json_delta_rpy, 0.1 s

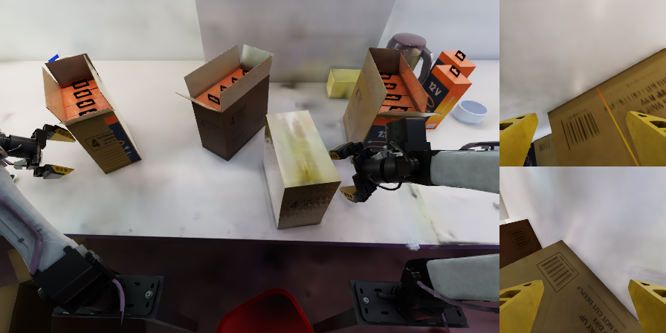R 295 -222 67, 48 49 -72, -62 -39 -68, 89. L 366 571 51, 41 -55 -73, 91 19 37, 93. Camera -85 3 563, 63 3 -78, 3 -100 -1

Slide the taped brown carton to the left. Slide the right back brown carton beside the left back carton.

{"right": {"position": {"x": 0.0, "y": 2.4, "z": 0.2}, "rotation": {"roll": 1.7, "pitch": 1.3, "yaw": -0.3}, "grip": 0.95}, "left": {"position": {"x": 6.3, "y": -1.7, "z": -0.8}, "rotation": {"roll": -1.2, "pitch": 0.3, "yaw": 0.5}}}
